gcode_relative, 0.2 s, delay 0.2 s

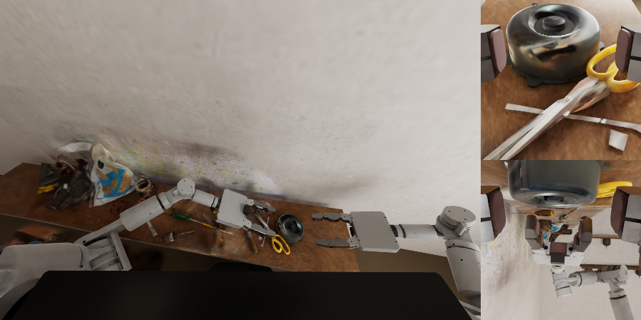R 339 -365 79, 15 91 -39, -99 17 0, 101. L 372 -156 82, -14 -91 -39, -99 15 -1, 102. Base. Camera 62 1 859, 69 0 -73, 0 -100 0

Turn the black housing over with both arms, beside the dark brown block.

T1 G91 G1 X-0.1 Y0.0 Z-2.7 A-0.1 B0.1 C0.0 S101.0
T2 G91 G1 X0.0 Y0.0 Z-3.0
